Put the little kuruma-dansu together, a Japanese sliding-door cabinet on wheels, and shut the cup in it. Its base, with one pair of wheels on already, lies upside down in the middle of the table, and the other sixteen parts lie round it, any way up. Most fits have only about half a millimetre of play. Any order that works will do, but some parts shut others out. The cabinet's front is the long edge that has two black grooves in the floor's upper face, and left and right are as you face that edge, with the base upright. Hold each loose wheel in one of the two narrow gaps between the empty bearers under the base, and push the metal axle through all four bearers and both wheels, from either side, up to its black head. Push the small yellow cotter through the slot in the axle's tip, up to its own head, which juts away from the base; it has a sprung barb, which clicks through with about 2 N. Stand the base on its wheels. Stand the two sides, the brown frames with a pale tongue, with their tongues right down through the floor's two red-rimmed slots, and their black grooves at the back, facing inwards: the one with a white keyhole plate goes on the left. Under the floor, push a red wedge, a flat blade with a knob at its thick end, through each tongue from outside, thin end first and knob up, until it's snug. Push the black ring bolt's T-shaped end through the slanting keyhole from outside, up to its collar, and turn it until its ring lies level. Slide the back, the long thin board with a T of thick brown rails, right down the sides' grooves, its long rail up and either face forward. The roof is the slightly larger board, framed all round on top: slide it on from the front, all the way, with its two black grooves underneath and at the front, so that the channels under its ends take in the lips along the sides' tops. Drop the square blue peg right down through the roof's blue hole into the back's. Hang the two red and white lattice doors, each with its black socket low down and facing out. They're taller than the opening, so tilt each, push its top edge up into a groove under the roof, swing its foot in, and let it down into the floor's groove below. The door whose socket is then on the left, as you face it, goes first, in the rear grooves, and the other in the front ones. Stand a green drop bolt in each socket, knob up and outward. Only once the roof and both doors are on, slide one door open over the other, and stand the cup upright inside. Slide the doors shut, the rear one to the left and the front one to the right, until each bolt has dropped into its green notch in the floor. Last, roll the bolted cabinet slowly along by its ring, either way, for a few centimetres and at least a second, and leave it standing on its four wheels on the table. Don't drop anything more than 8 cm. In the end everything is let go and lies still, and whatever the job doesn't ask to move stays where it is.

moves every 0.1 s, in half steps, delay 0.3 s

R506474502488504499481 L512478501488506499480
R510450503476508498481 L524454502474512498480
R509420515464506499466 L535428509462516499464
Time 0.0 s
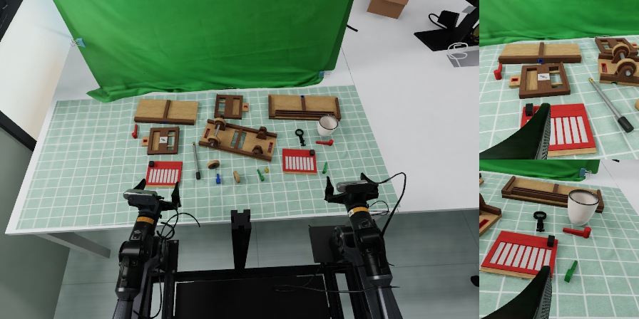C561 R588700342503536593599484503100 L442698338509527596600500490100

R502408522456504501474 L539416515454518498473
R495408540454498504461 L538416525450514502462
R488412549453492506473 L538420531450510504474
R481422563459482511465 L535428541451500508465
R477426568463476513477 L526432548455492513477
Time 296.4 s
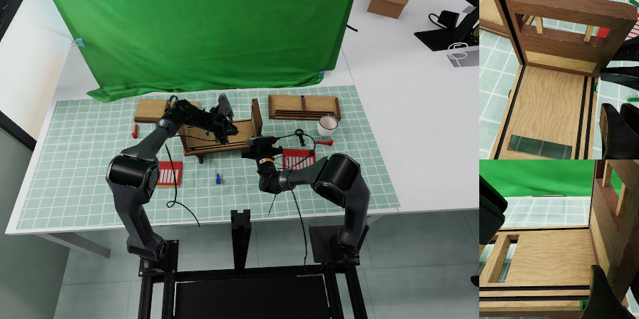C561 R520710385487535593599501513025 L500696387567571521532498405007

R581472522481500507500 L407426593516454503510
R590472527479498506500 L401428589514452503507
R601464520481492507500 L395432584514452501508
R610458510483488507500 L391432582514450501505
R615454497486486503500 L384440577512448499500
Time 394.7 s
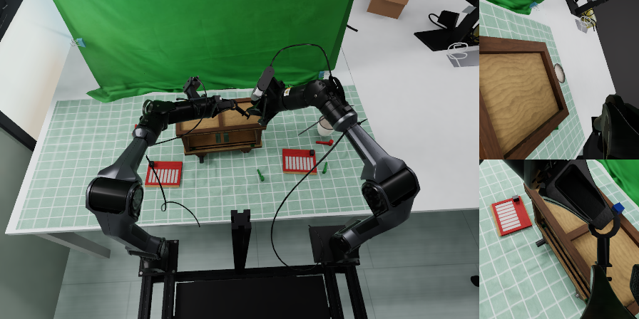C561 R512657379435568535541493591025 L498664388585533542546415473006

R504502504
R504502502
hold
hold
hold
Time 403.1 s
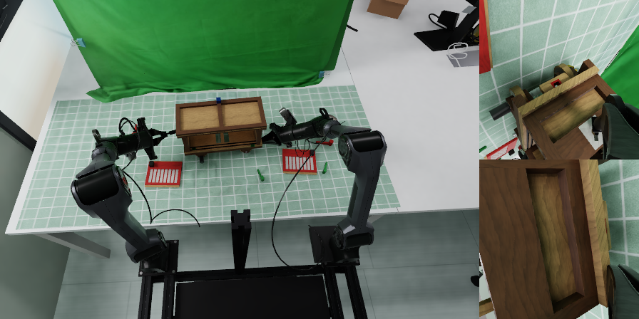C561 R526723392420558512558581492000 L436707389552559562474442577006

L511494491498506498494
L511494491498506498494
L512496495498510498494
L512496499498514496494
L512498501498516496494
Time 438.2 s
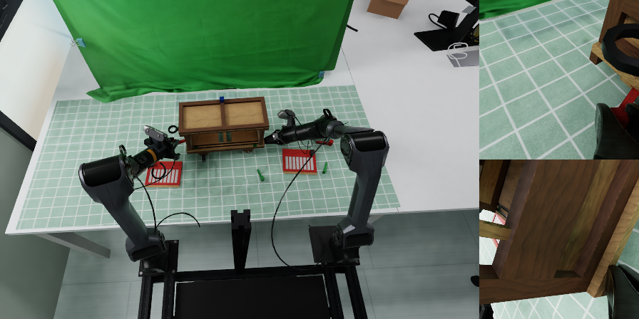C561 R528723391419558512557570543000 L443721392543551575587499451015

L510492501502514496490
L510492501502514496490
L510492501502514498490
L508492501502512498490
L508492503502512498490
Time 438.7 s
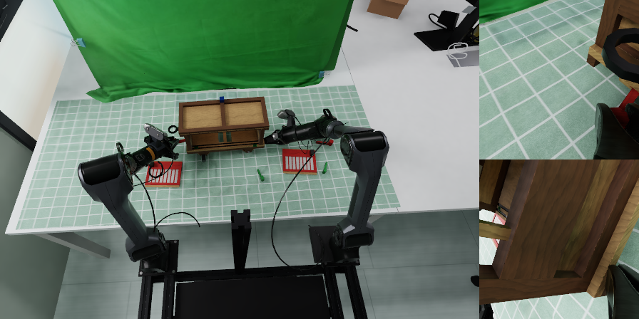C561 R528723391419558512557570543000 L443721393547551572584500446015

L508492503502512496490
L510492503500514496490
L510492505500516496490
L510492507500516498490
L510492507502516498490
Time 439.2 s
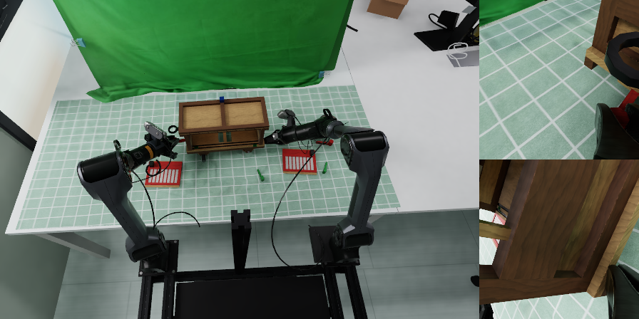C561 R528723391419558512557570543000 L443721393551551569580500440015

L510492507502516496490
L510492507500516496490
L508492505500512496490
L504492500500506498490
L502490500
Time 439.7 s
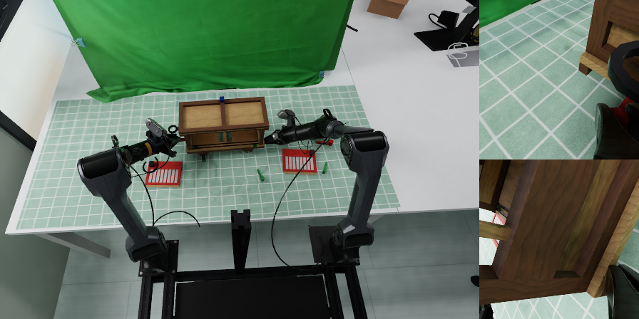C561 R528723391419558512557570543000 L445721395559551563573500431015

L500492500
L500492500
L500492500
L502492498
L502492500
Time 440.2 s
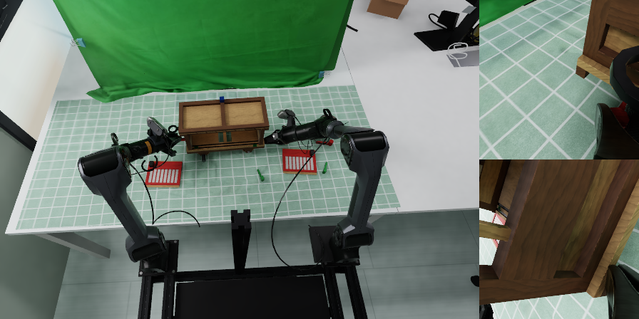C561 R528723391419558512557570543000 L446721396561551561571499430015

L502492500
L502494500
L502494500
L502494500
L502494500
L502494500
L502494500
L500496500
L500496500
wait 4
L500502498500498498490
R500500502 L502504498500494498490
L502508498502492498490
L502508498502492496490
L506508502500494498490
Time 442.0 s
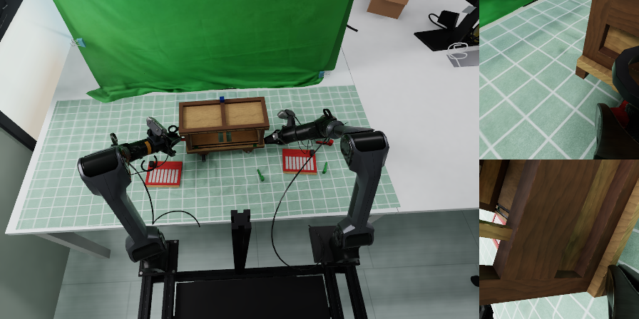C561 R528723391419558512557570543000 L446721395561551561571499430015

L512506503
L518506503
L524506504
L528506504
L530506502
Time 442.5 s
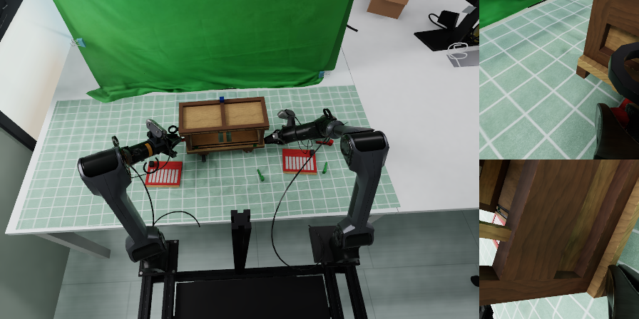C561 R528723391419558512557570543000 L446721395559549564574498433015

L534506501
R494500498 L536506499
R494500498 L540508497
R492498497 L546508496
R490498495 L543508491498498498490
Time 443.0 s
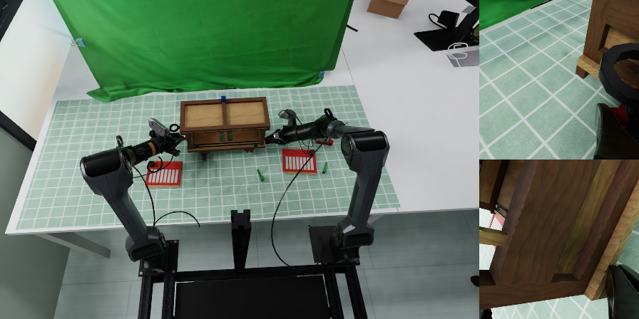C561 R529723392420558512557570542000 L448721396557549566576499435015

R488498493 L539506487498494498490
R487496493 L537508487499498492490
R485496493 L535510491499504488490
R485496491 L535508495499516488490
R485496491 L534508497497526488490
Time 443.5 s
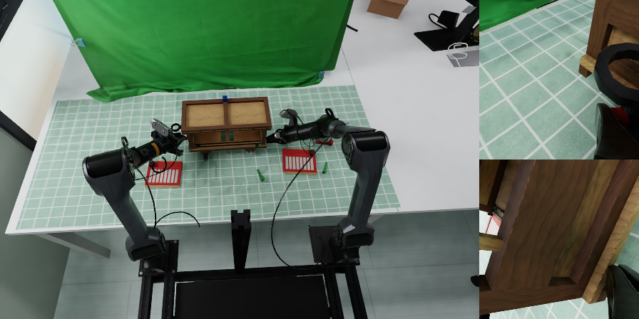C561 R531723393420559513558570542000 L449721396553549569580500439015

R485496491 L536506497496530496490
R485496491 L537504495496530504490
R485496491 L535504491495520510490
R487496493 L535504489495512512490
R487496493 L535508485495502510490
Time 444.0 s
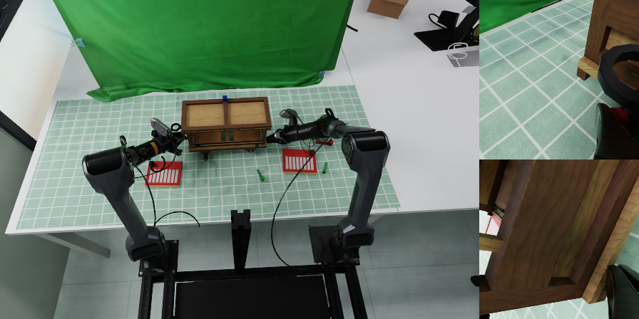C561 R530723393420559513558570542000 L449721398558548566575499434015

R487496493 L535510483495494508490
R487494493 L533516483496496502490
R487494493 L533518485498500498490
R487494491 L533518489498510496490
R487494491 L533516491498516494490
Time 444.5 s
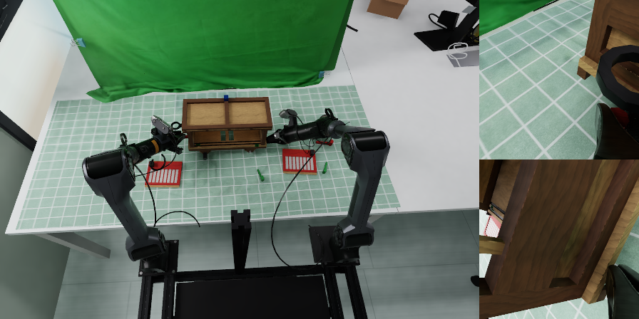C561 R530724393421559513559569542000 L449720397553551568579501438015

R487494491 L533514492498516496490
R487494491 L533512491498516496490
R487494491 L535510489498514498490
R487494491 L535510489498514498490
R487494491 L535510489498514498490
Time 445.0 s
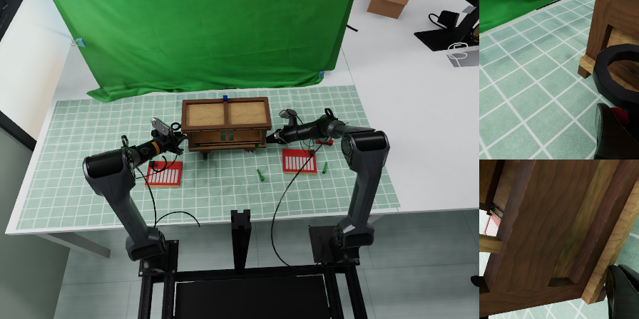C561 R530723393420559513559569542000 L449721397553549568579500438015

R487494491 L535510489498514498490
R487494491 L535510489498514498490
R487494491 L535508489498514498490
R487494491 L535514491498514498490
R487494491 L537518491498514498490
R487494491 L543518491498514498490
R487496491 L549516492498514498490
R487496491 L549514490498514498490
R487494491 L547514490498508498490
R487494491 L547514490498500500490
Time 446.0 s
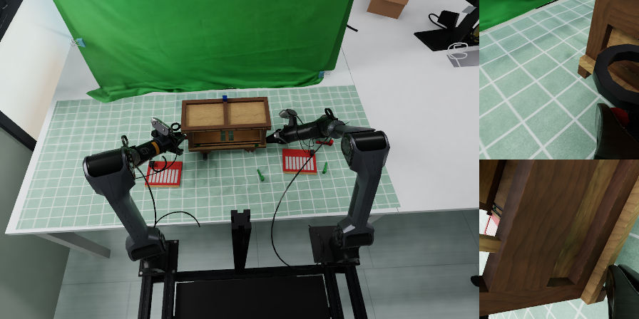C561 R530723393420559513559569542000 L449721397554549568579500438015

R485496491 L545514487498502494490
R483494489 L541514487497508490490
R479494486500494504500 L539514489497518490490
R479494486500494504500 L539514489497528490490
R479494486500494504500 L541514489494530498490
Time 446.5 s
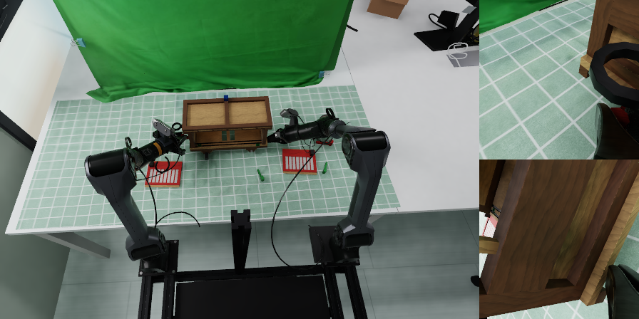C561 R531724393421559514559569541000 L450721398552548571581500441015

R481494486500494504500 L541514487494532504490
R481494486500494504500 L543514483493524510490
R481494486500494504500 L543514483495516514490
R483494487500494504500 L542516481495506512490
R483494487500494504500 L542518481495498510490
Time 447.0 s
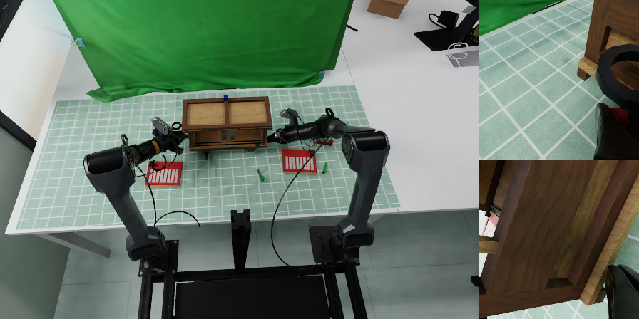C561 R531724393421559514559569542000 L450721399557548567576499435015

R481492486500494504500 L542520481496500502490
R481492486500494504500 L539518483498504498490
R481494486500494504500 L539514485500512496490
R479494486500494504500 L541514485498520496490
R479492486500494504500 L541514487498520496490
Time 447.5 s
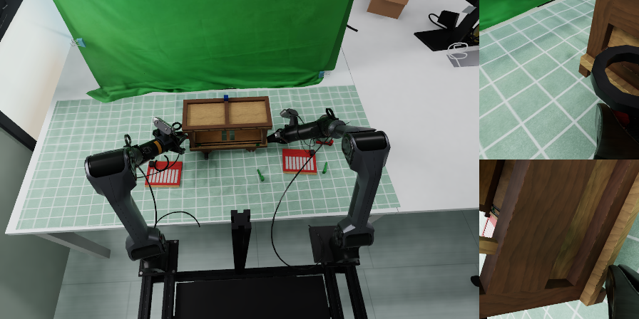C561 R531724393421559514559569541000 L450721398552551569580500440015

R481492486500494504500 L539512487498518496490
R481494486500494504500 L541514485498516496490
R481494486500494504500 L541514485498516498490
R481492486500494504500 L541512485498516498490
R481494486500494504500 L541514485498516498490
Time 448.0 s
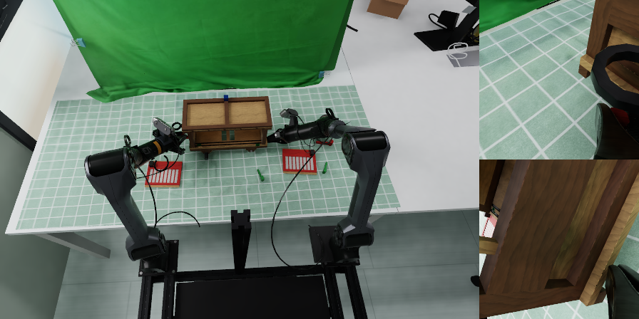C561 R531724393421559514559569541000 L450721398553550569579500439015

R481494486500494504500 L541514485498516498490
R481494486500494504500 L541514485498516498490
R493494489 L535512487498514498490
R503496492500496502500 L531510488498512498490
R514496495 L527508490498510498490
R522496498500498502500 L523508492498508500490
R522496498 L521508494498508500490
R522498498 L517506493498506500490
R526500502 L510506495
R530502504502500498500 L508506497
R532504504 L504504498500502500490
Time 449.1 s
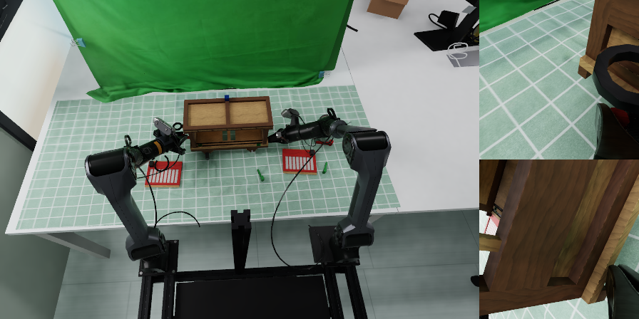C561 R532723393420559513558570542000 L451721398554549568579500438015

R526502504 L498502500
R520502504 L494502504500498500490
R516502501 L496502502
R516500501
R516502501
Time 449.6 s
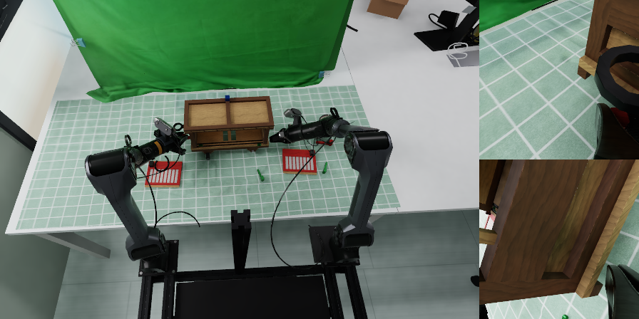C561 R534723393420559513558569542000 L452721398554549568578500438015

R516502501
R514502501
R508500501
hold
hold
hold
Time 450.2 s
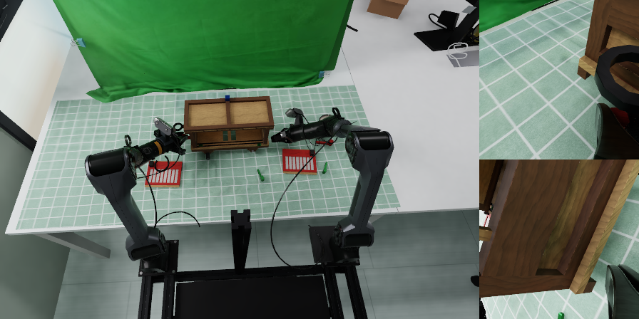C561 R536723394421559514559569542000 L452721398554549568578500438015

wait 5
L500502502500500502516
L500502502500500502516
L500502500500500502512
L498510496
L498512494496500504500
L498512496
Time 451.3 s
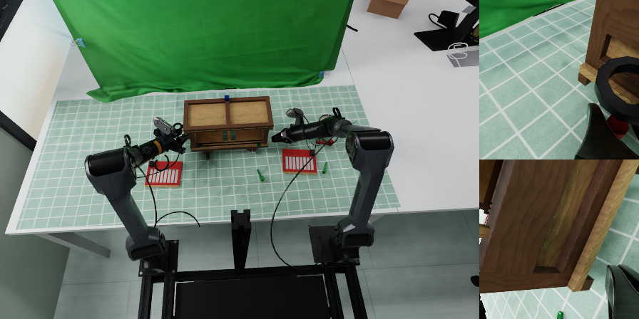C561 R536723394421559514559569542000 L452720399555547569578500438029

L496512496
L496510496
L498508496
L500506496
L500504496
L500504496
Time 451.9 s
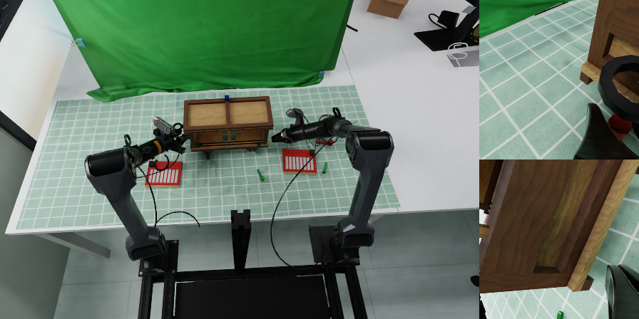C561 R536723394421559514559569542000 L451720399554548569579500438030

hold
hold
hold
hold
R530486498492512501514 L483486481
